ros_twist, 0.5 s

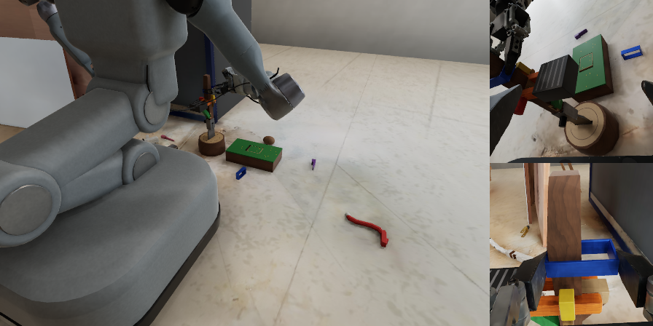R 422 9 309, 12 96 -26, 99 -12 2, 58. L 270 84 297, 33 -87 -36, -82 -7 -56, 101. Camera -670 -640 755, 76 33 -56, 40 -92 0

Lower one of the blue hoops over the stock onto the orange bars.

right_twist: {linear: {x: 0.001, y: -0.001, z: -0.026}, angular: {x: 0.00, y: 0.00, z: 0.00}}
right_gripper: {position: 0.017}
left_twist: {linear: {x: 0.000, y: 0.000, z: 0.000}, angular: {x: 0.00, y: 0.00, z: 0.00}}
left_gripper: {position: 0.101}
